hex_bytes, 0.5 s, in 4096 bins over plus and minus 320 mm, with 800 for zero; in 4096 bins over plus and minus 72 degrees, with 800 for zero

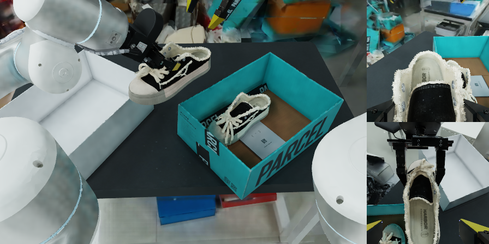R 51 428 706, -41 86 -30, -58 0 81, 83. L -34 514 640, 58 69 42, 59 -1 -81, 65. Camera 801, 1 77 64, 100 -1 0

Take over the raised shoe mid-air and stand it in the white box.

8068037FC7FB8017FE0006FE69A75285D7FC79EB60
